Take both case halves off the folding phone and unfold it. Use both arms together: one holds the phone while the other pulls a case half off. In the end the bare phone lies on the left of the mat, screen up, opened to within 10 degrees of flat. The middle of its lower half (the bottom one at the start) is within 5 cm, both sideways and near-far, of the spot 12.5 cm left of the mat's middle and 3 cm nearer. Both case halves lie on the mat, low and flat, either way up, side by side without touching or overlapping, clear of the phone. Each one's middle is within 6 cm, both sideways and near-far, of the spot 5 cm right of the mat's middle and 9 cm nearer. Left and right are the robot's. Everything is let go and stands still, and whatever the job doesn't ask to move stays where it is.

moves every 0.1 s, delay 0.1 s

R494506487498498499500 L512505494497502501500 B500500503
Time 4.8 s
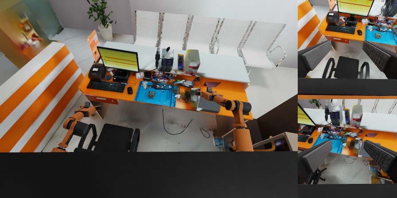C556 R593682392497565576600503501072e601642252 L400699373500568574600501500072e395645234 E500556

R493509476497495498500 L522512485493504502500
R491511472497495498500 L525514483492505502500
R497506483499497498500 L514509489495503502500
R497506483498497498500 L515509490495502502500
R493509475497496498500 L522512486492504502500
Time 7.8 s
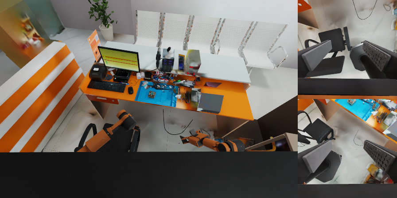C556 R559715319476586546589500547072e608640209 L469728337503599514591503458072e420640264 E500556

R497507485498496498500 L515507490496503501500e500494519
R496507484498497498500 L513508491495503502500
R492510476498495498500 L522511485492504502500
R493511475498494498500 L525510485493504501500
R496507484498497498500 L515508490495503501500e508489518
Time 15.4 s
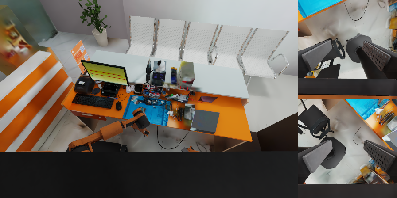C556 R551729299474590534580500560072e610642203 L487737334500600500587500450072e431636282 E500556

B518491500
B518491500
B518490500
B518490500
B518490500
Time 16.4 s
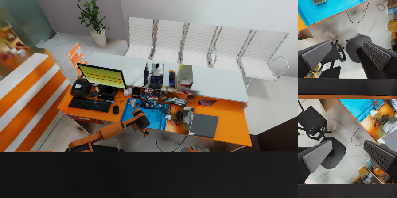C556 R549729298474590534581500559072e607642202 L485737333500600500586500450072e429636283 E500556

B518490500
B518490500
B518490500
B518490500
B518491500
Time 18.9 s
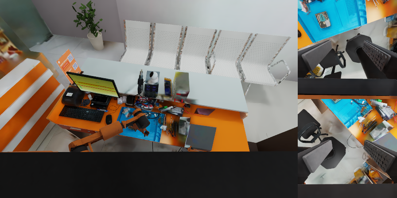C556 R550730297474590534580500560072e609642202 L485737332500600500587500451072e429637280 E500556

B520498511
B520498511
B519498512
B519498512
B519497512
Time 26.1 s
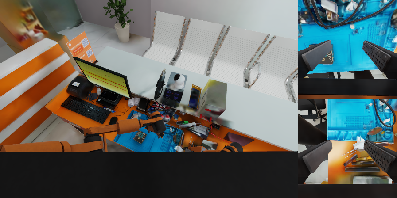C556 R550727291461590517542501591072e630643216 L510735327501600502587500450072e444628290 E500556

R501492499e507528503 L508515499
R501492499e506529504 L504507501498500503500
R501492499e504520503 L486503500501500503500
R501491500e502510502 L471503500505500502500e468537485
R500490500 L476503499504501500500
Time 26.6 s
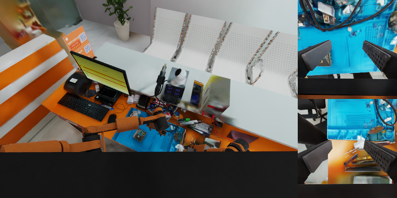C556 R548714288461591516541501591072e630638215 L505723324501600505587502451072e437626284 E500556

R500489499 L474503498504500499500
R500492499 L468502498506500499500e466527473
R500495500 L474503498504501500500e480523470
R500497500 L475503497504500499500
L468502498505500499500
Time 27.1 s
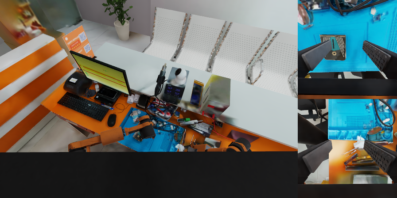C556 R548711287461591516541501591072e631638215 L492723323504599514587504450072e422638273 E500556

L475501499504500499500e481515473
L476502498504500499500e486516466
L474502497505499499500
L476502498504500499500
L486502499e496507477
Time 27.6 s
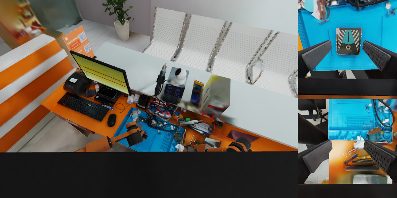C556 R548711287461591516541501591072e631638215 L478724322504598521587507451072e411644262 E500556

L488502499502500500500e503507473
L487501498
L489501498502500500500
L489501500e498504482
L492501500502500500500e502504481
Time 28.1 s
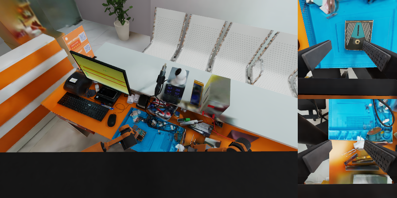C556 R548711287461591516541501591072e631638215 L469725322504597525587509451072e408647253 E500556

L494502498
L495501499
L495501500501500500500
L495501500e501502488
L495501499e502502486
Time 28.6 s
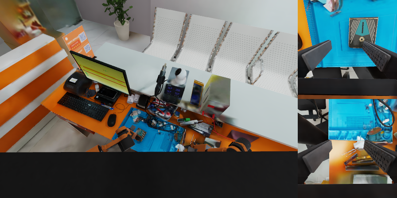C556 R548711287461591516541501591072e631638215 L467725322504596527587510451072e407648248 E500556

Re496501497 L496501499501500499500
Re495501497
hold
hold
hold
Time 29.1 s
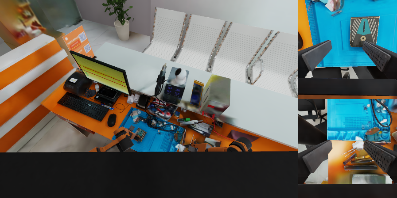C556 R549710289461590517541501591072e630638214 L467724322506596528587509451072e407648245 E500556

L501508503499500500500
L503515507
L503512504
L501505501
L499504498
L498504497
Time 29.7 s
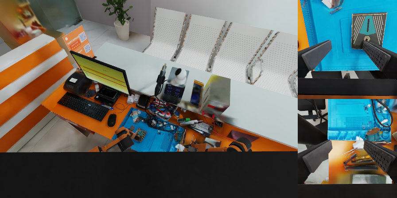C556 R549710288461590517541501591072e630638214 L467729323505596527587509451072e408648246 E500556

L498502496
L498501496
L497502494
L496503493e501502490
L496504493e501502489
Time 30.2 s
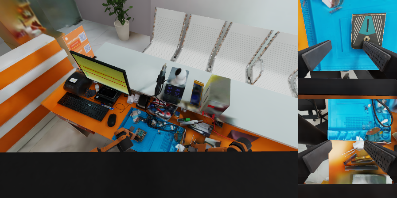C556 R549710288461590517541501591072e630638214 L467729322506596528587508452072e407648245 E500556

L496505492
L495505491
L495505491
L495506491
L495506491
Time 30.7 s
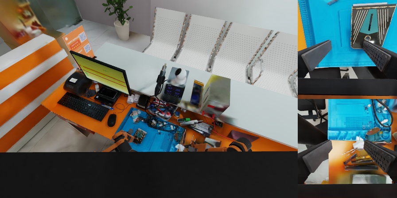C556 R549710288461590517541501591072e630638214 L465730319507596529587508452073e405649239 E500556

L494504490
L494503489
L493503487e499501484
L492502486e499501482
L497495493
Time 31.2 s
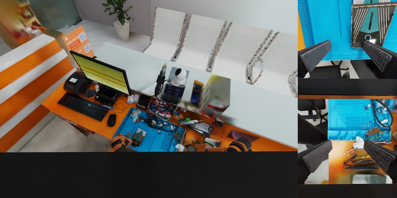C556 R549710288461590517541501591072e630638214 L462732312507596528587508452073e404649235 E500556

L502489502499500501500
L508488508498500501500
L511488512497500500500
L516490515494500501500
L521493518492499502500
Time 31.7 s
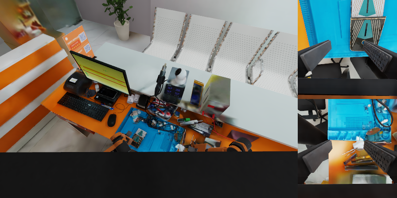C556 R549710288461590517541501591072e630638214 L465727314504598521587507451073e409648241 E500556

L525495520491499501500
L526497520491500501500
L516499512495500501500e510490536
L513499510496500501500e503491532
L512501511495500501500
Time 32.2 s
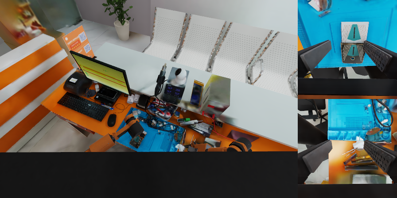C556 R549710288461590517541501591072e630638214 L475727322501600507587503451073e421643259 E500556

L512501510496499501500
L508500506
L505501504498500500500e496493519
L506504504e496492523
L506503505498501500500
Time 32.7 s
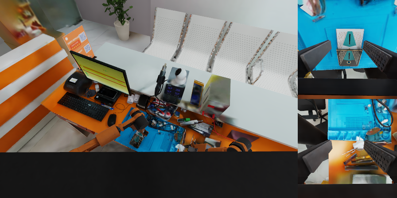C556 R549710288461590517541501591072e630638214 L480726325501600502587501451073e425639269 E500556

L504503504
L501504502
L502504501
L502505501e499496509
L503505501e499496511
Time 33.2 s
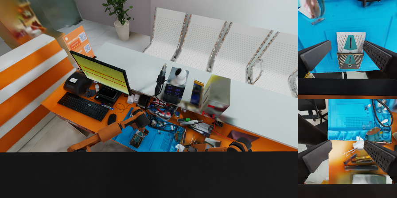C556 R549710288461590517541501591072e630638214 L482729326500600500587500451073e425637273 E500556

L501504502499500501500
L500502501
hold
hold
hold
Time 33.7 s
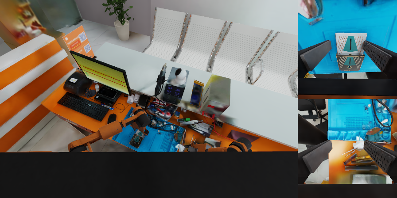C556 R549710288461590517541501591072e630638214 L481730327499600499587501451073e426636276 E500556

hold
L502500499501499500500
L504499500
L505499501500499499500
L505499499
L502500499
hold
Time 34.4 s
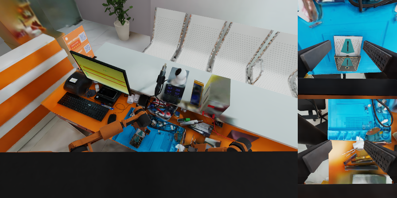C556 R549710288461590517541501591072e630638214 L483729327500600501588500452073e426636276 E500556

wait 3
L499503498
L499504497
L499504497
L499503499
L500503499
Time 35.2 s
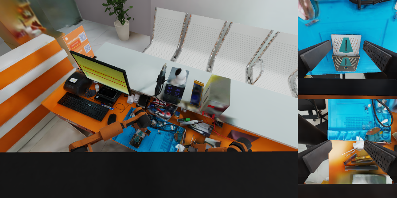C556 R549710288461590517541501591072e630638214 L484730326501600500588500452073e426636275 E500556

L500504500
L500505500
L500504500
L500503500
L500502500
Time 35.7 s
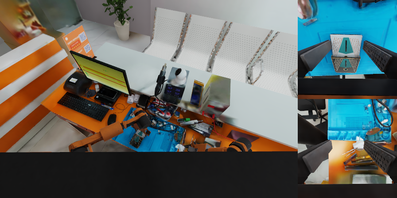C556 R549710288461590517541501591072e630638214 L484731326500600501588500453073e426636275 E500556

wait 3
L501499500
L501496500
L500495500
L500495500
L500498500
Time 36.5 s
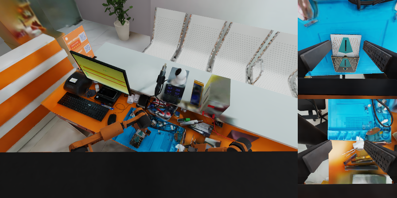C556 R549710288461590517541501591072e630638214 L484730326501600501588500453073e427636275 E500556

hold
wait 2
L498501500501500501500
L496502501
L497502501
L499503500
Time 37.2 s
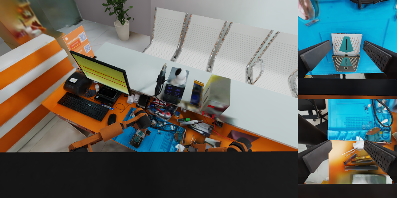C556 R549710288461590517541501591072e630638214 L483730326500600501588501452073e426636275 E500556

L500503500
L500503501
L500504500
L500504500
L500504500
